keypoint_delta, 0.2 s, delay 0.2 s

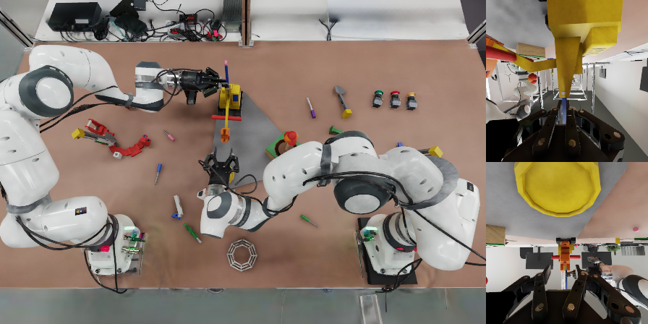R -83 935 394, 7 23 97, -100 0 7, 55. L -75 843 648, 100 1 -8, 9 -2 100, 9. Camera 1058, 0 94 34, 100 0 0

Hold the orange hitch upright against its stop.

R502513546504499500495499500 L499505486499491491501503511
